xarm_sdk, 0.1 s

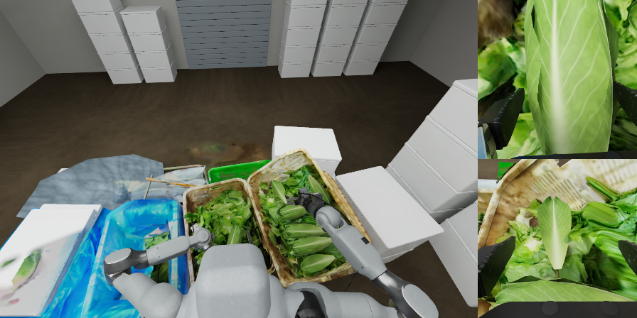R 544 -335 636, 78 21 -59, 26 -97 1, 100. L 401 194 344, 26 8 -96, 54 -84 7, 84. Camera -78 -18 1616, 68 -1 -73, -4 -100 -2
right.set_servo_cartesian([543.8, -335.3, 635.6, 179.3, -53.8, 15.6])
right.set_gripper_position(850)
left.set_servo_cartesian([401.1, 194.0, 343.6, 175.7, -14.9, 33.8])
left.set_gripper_position(713)

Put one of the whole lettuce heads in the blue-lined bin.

left.set_servo_cartesian([400.0, 192.8, 343.0, 175.8, -15.0, 33.8])
left.set_gripper_position(591)
